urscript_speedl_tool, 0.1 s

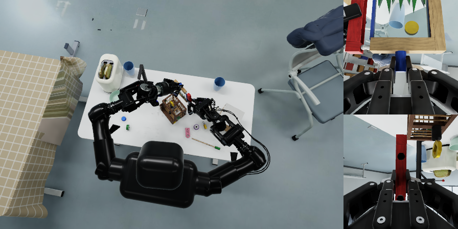R 98 1175 430, -50 54 68, -79 4 -61, 17. L 40 1109 496, 72 56 41, -59 19 79, 16. Camera 1444, -1 96 28, 100 1 0

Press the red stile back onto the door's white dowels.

speedl(in_tool([-0.006, 0.000, 0.026, 0.00, 0.00, 0.00]), a=5) # right
rq_move(251) # right
speedl(in_tool([0.000, 0.000, 0.000, 0.00, 0.00, 0.00]), a=5) # left
rq_move(246) # left
